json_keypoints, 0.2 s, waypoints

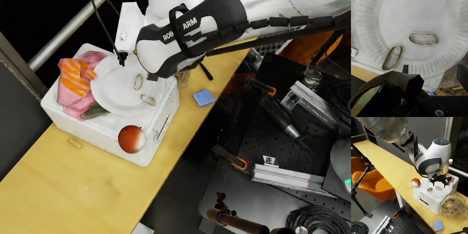R 612 38 259, 21 5 -98, 42 -91 4, 70. Camera 333 414 945, 19 -36 -91, -88 -47 0
{"arm": {"points": [585.9, 32.0, 376.2, 592.9, 78.7, 257.2, 630.2, -2.6, 261.1]}}

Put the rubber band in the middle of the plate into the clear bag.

{"arm": {"points": [607.1, 36.5, 368.5, 617.0, 85.9, 250.8, 647.0, 1.6, 251.9]}}
